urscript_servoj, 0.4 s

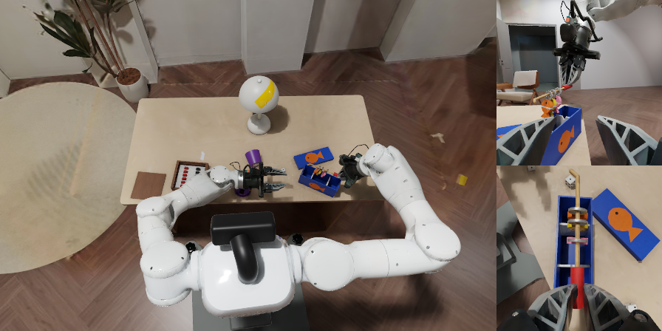R joints 20 0 -34 -95 31 24 56, 387 -400 153, 26 27 -93, 86 -50 10, 12. L joints 40 -68 -4 -68 -58 -24 -44, 380 -169 152, -9 -100 -1, -100 9 -1, 39. Camera -133 0 1251, 47 -3 -88, -6 -100 0
servoj([0.3522, -0.0030, -0.5955, -1.6651, 0.5348, 0.4127, 0.9821]) # right
rq_move(218) # right
servoj([0.6956, -1.1785, -0.0709, -1.1937, -1.0168, -0.4255, -0.7686]) # left
rq_move(136) # left

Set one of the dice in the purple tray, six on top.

servoj([0.3450, -0.0048, -0.6021, -1.6659, 0.5444, 0.4146, 0.9635]) # right
rq_move(255) # right
servoj([0.6093, -1.1342, -0.0312, -1.1791, -0.9605, -0.3010, -0.8015]) # left
rq_move(134) # left
